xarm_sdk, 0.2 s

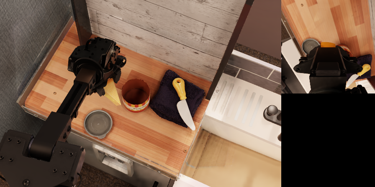R 291 71 97, 0 5 -100, 96 -29 -1, 32. Camera 22 -147 866, 34 17 -93, 45 -89 0
arm.set_servo_cartesian([291.4, 70.6, 97.0, -179.3, -2.9, 73.0])
arm.set_gripper_position(539)

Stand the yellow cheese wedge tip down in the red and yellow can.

arm.set_servo_cartesian([295.4, 56.0, 108.7, -180.0, -12.6, 71.5])
arm.set_gripper_position(0)
